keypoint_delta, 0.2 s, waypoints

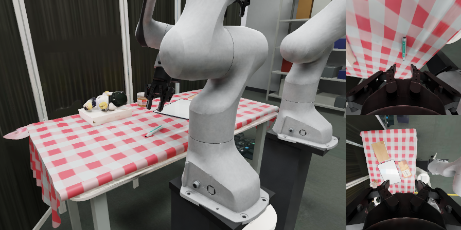R 269 -90 1086, -2 100 4, 63 4 -78, 85. L -74 265 853, -25 88 -41, 86 1 -50, 45. Camera 378, 0 33 94, 100 0 0

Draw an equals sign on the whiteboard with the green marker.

R500500500 L500471495505509519513509515
